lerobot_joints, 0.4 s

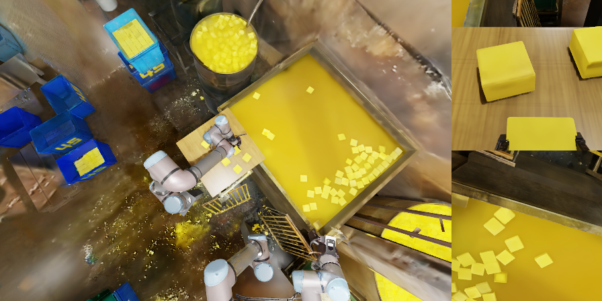R joints 44 -127 110 -94 -69 -40, 375 -409 1071, 49 0 -87, 2 100 1, 88. L joints 80 -65 102 -118 -128 -77, 546 223 743, -22 -58 -78, -94 34 1, 50. Camera 323 160 2077, 13 9 -99, 57 -82 0
{"right_j1.pos": 44.1, "right_j2.pos": -126.9, "right_j3.pos": 110.2, "right_j4.pos": -94.2, "right_j5.pos": -69.5, "right_j6.pos": -40.0, "right_grip.pos": 100, "left_j1.pos": 80.0, "left_j2.pos": -65.3, "left_j3.pos": 102.0, "left_j4.pos": -118.3, "left_j5.pos": -128.0, "left_j6.pos": -76.8, "left_grip.pos": 57}

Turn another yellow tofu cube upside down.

{"right_j1.pos": 44.1, "right_j2.pos": -126.9, "right_j3.pos": 110.2, "right_j4.pos": -94.2, "right_j5.pos": -69.5, "right_j6.pos": -40.0, "right_grip.pos": 100, "left_j1.pos": 81.7, "left_j2.pos": -63.6, "left_j3.pos": 101.6, "left_j4.pos": -117.2, "left_j5.pos": -132.4, "left_j6.pos": -73.7, "left_grip.pos": 57}
